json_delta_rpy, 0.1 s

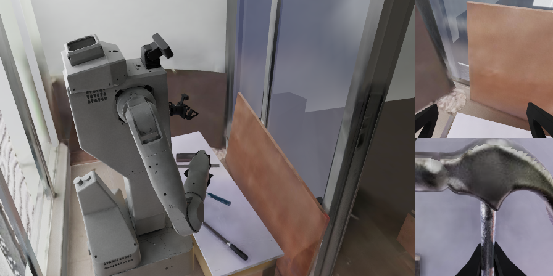R 292 -71 69, -1 -2 -100, 82 57 -2, 11. L 434 463 232, 91 21 -36, 23 -97 0, 89. Camera -225 -1433 1402, 31 77 -56, 93 -37 0

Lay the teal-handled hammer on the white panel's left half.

{"right": {"position": {"x": -3.0, "y": 23.0, "z": -0.2}, "rotation": {"roll": 0.0, "pitch": 0.1, "yaw": 5.5}, "grip": 0.00}}
